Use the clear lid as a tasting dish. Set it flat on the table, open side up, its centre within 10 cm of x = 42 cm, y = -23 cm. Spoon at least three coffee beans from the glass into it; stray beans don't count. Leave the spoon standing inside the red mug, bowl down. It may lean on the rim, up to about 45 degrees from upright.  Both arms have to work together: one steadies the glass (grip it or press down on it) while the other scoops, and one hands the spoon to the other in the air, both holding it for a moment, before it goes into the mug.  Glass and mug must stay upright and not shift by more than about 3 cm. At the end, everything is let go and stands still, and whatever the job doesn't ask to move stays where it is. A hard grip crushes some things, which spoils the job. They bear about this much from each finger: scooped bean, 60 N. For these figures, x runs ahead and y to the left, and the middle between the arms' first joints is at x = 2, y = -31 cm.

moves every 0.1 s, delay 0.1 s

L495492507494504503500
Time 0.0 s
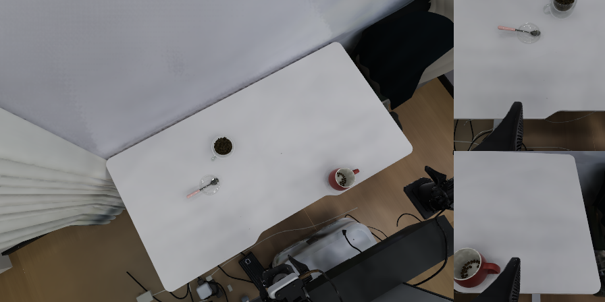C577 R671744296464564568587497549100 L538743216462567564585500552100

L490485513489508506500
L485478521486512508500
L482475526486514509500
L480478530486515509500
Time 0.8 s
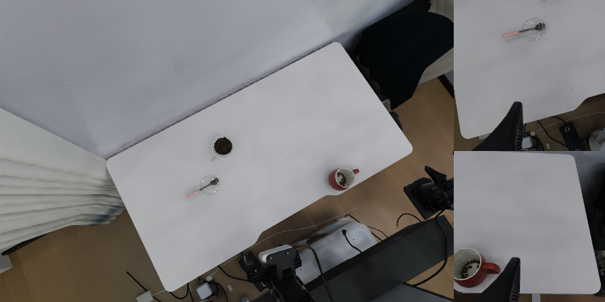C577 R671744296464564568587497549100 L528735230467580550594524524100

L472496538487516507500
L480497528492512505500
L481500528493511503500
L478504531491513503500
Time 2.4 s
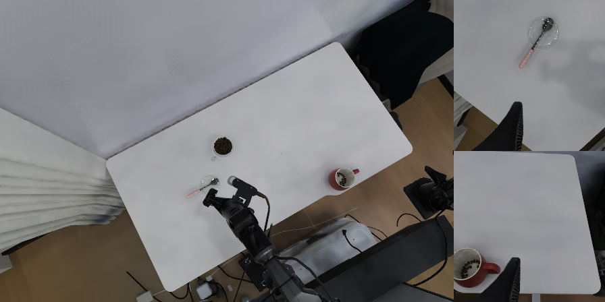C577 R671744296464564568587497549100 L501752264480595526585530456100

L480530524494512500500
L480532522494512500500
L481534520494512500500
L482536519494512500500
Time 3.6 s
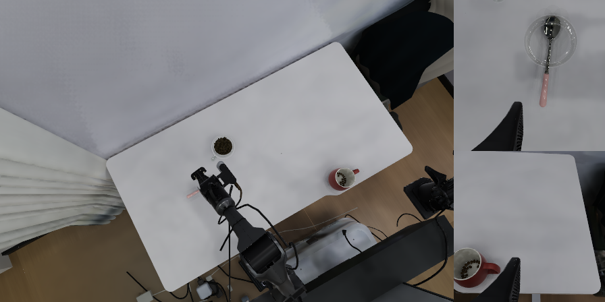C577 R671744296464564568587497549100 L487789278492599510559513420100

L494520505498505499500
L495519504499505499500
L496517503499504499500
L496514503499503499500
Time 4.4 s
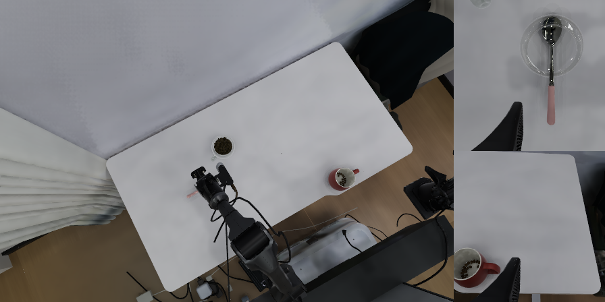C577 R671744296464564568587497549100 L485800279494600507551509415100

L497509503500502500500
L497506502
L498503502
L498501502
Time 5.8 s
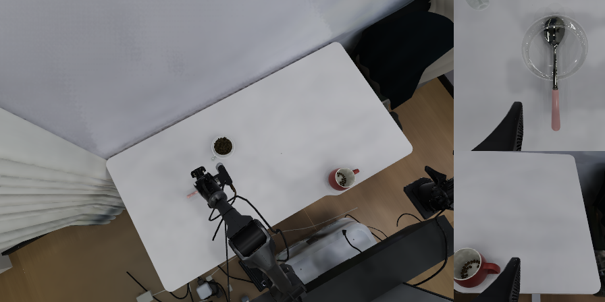C577 R671744296464564568587497549100 L484803280494600507549509413093

L477531500500499500460
L479533499500499500470
L483530499500500500483
L486525500500500500494
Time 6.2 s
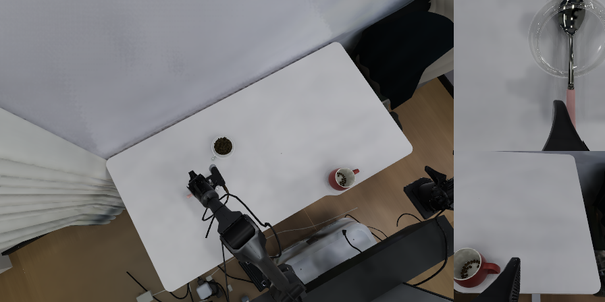C577 R671744296464564568587497549100 L478813280495600506550508414039

L491518500
L495514501
L497513501
L498513501
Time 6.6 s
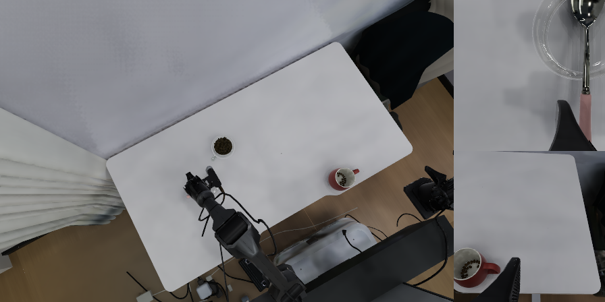C577 R671744296464564568587497549100 L475820280495600506550508414036

L499511501
L499508501
L499507501
L499507501
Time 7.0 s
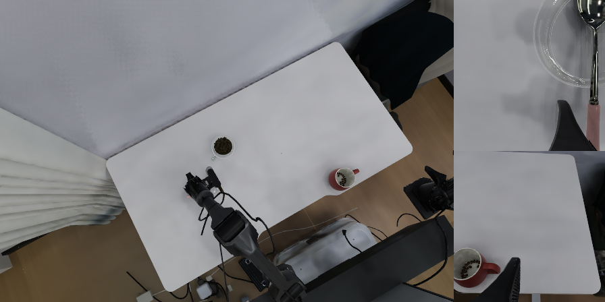C577 R671744296464564568587497549100 L474823280495600506550508414036

L500508501
L500507500
L500504500
hold
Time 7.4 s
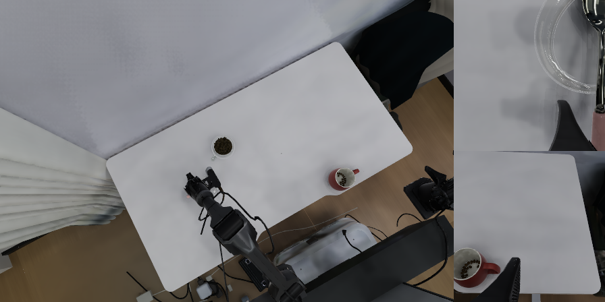C577 R671744296464564568587497549100 L474826280495600506550508414036

hold
hold
L500500500500500500465
L500500500500500500465
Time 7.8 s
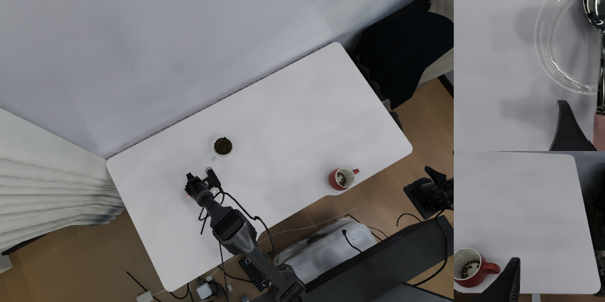C577 R671744296464564568587497549100 L474826280495600506550508414028

L500500500500500500480
L500500500500500500492
L500500500500500500492
L500500500500500500492
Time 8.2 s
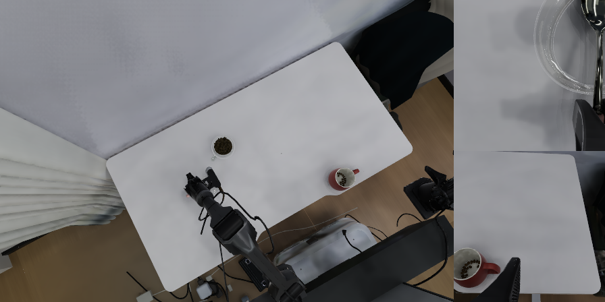C577 R671744296464564568587497549100 L474826280495600506550508414009

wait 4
R494493509501498500500 L497497498
R488487518502497500500 L493494496
R482482525504495500500 L490492494
R478478528505493501500 L488490492
R475477528506492502500 L488486492
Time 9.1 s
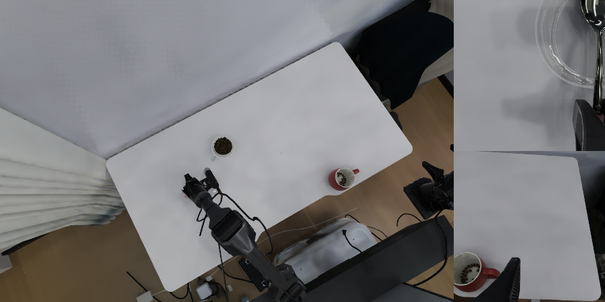C577 R668742301463564567586497551100 L472826279494600507550509414009

R473478527506492502500 L489482492
R473480527506493502500 L492472494
R472481527506493501500 L495463496
R469483527506493502500 L500460498
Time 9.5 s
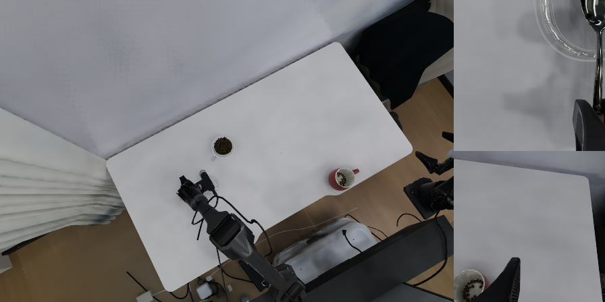C577 R660738309456562565581495559100 L468821277494600507550509414009

R468484526506493502500 L503461499500498499492
R467485525506493502500 L511466502500493498492
R467486526506494502500 L518470504501488496492
R466488525506494502500 L525476506501481495492
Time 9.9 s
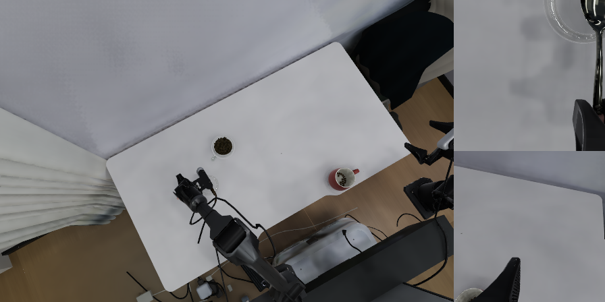C577 R649735316450559563575494566100 L467809278493599508554511416009

R465490524506493502500 L531479510502478494492
R463492522506493502500 L534483512502476493492
R462493521506493502500 L535485513502476493492
R461495519506492503500 L535487513501476493492
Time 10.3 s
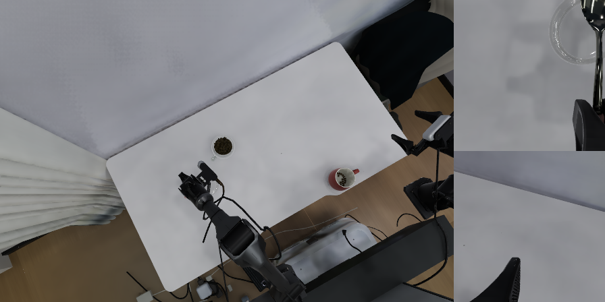C577 R639734323445557561570492571100 L474803281496599510573510432009

R461496519506493503500 L535489513501476493492
R460498517506492503500 L535490513501476493492
R458499514505493504500 L535490513501476493492
R459501513506493503500 L535491512500476492492
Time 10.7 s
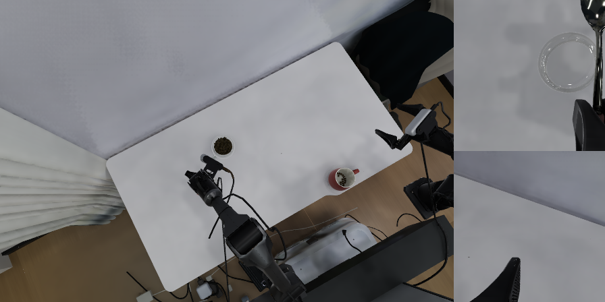C577 R626736328439554558564490576100 L484800286499599512589506454009

R458504511505493504500 L535491512500476492492
R459504510506493504500 L535492512500476492492
R458505508506492504500 L535492513500476492492
R459507506506493503500 L535493513499476492492
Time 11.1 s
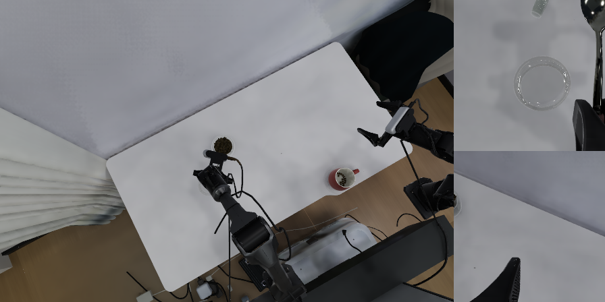C577 R614741331434552555558488581100 L493798291503599513598500480009

R459508504506493503500 L535493513499476492492
R460510503506494504500 L536493513498476492492
R461511502505494504500 L536493513498476492492
R462512500505494504500 L536494513498476492492
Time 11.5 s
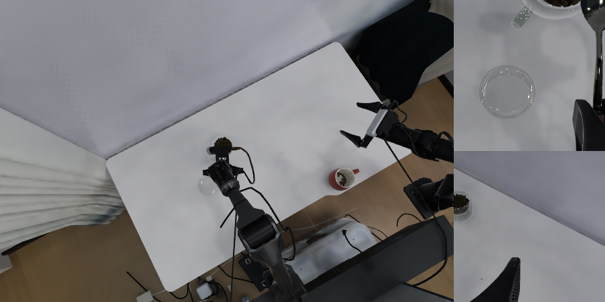C577 R601747331429549550551486585100 L503797296506599513599493507009

R462513498505493504500 L534493514498476492492
R463514496505493504500 L534493514498476492492
R464515495505493504500 L534493515498476492492
R465516492505493505500 L534494515497477492492
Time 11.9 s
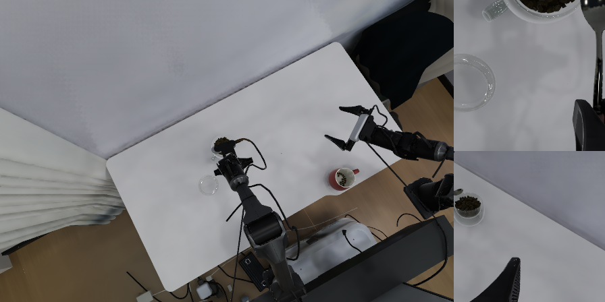C577 R590754330425546546544484588100 L512797301510599514593485534009

R466517491505493505500 L535494515497477491492
R468518489505493505500 L535496515496477491492
R469518488505493505500 L535498514495477491492
R471519486505493505500 L536499513494477491492
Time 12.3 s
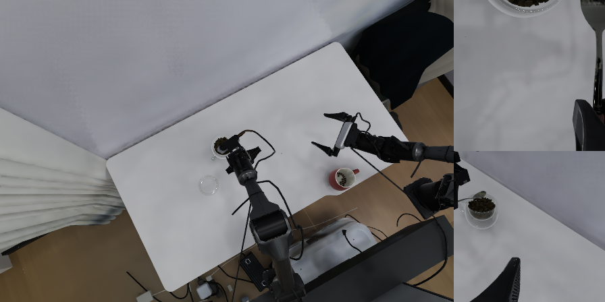C577 R580763326420543542538482591100 L522795307515598515579479557009

R472520484505492504500 L536499513494477491492
R473521483505492504500 L536499513493477491492
R475521482505492504500 L535499513493478491492
R478520482504493505500 L533499512493479491492
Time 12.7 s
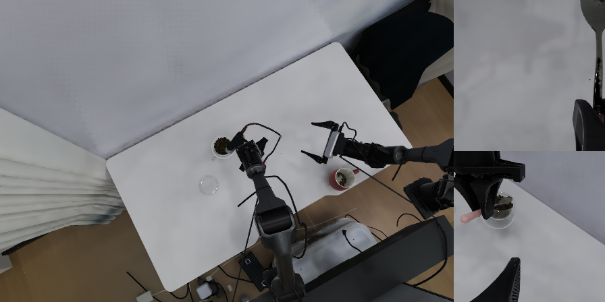C577 R573772321416541537532481593100 L532795312519597514559477577009

R481516483504494505500 L530499510494482492492
R484512486504495504500 L526499507495485494492
R489505491503496504500 L518499503496491496492
R491503493503497503500 L516499503496493497492
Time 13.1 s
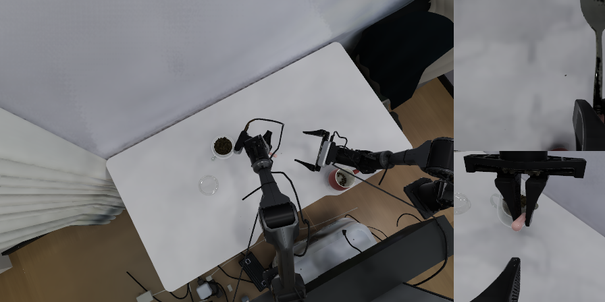C577 R568780315414538533527479594100 L539795316524596514541477589009

R492503494503497503500 L514499503496494497492
R492503493503497503500 L515499502496494497492
R492503494502497503500 L514499501496495497492
R492502494502497503500 L513499501497495497492
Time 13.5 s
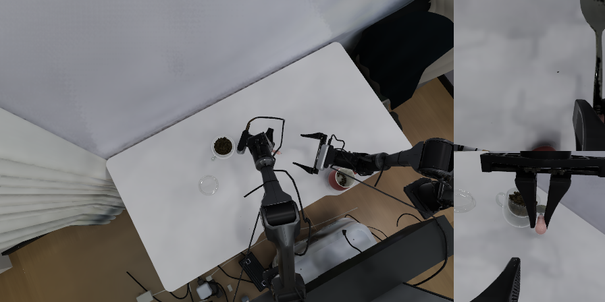C577 R567783313413537531525479594100 L542795317525596513533479592009

R492501494502498503500 L513499501497495497492
R493501494502498503500 L513499501497496497492
R493501495502498503500 L512499501497497498492
R495498498502499503500 L510499499498498498492
